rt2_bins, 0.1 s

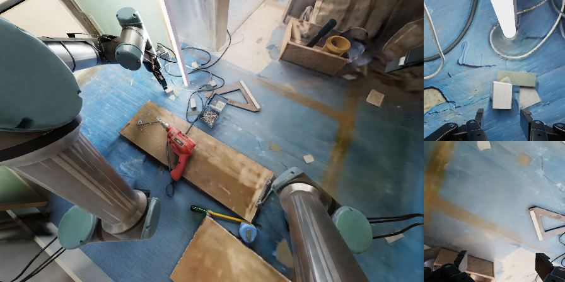R 375 -446 413, 46 3 -89, 3 100 5, 88. L 645 290 67, 0 0 -100, -81 -58 0, 51. Camera 112 1 646, 33 1 -95, 1 -100 -1

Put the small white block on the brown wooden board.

0 128 128 128 128 128 128 0 128 127 128 128 128 127 105
